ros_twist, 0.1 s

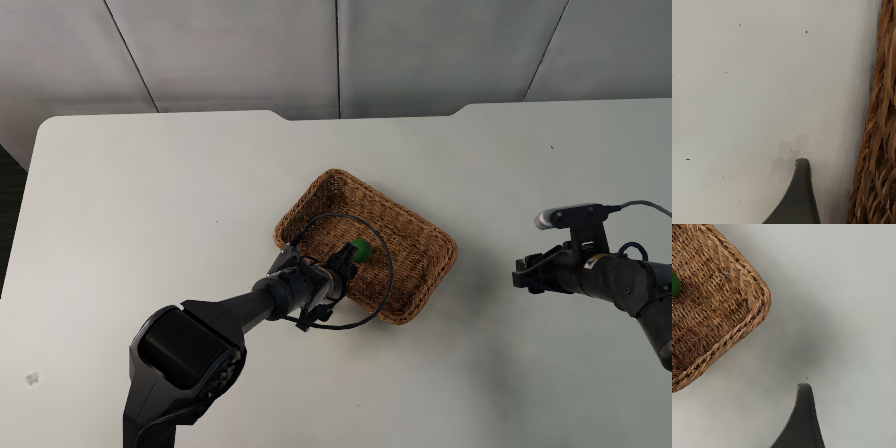R 316 -257 208, 47 19 -86, 19 -98 -11, 62. L 344 54 32, 27 -21 -94, 76 -56 35, 57. Camera 4 50 1036, 42 0 -91, -2 -100 -1

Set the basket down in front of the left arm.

right_twist: {linear: {x: 0.000, y: 0.000, z: 0.000}, angular: {x: 0.00, y: 0.00, z: 0.00}}
right_gripper: {position: 0.062}
left_twist: {linear: {x: 0.000, y: 0.000, z: 0.000}, angular: {x: 0.00, y: 0.00, z: 0.00}}
left_gripper: {position: 0.015}
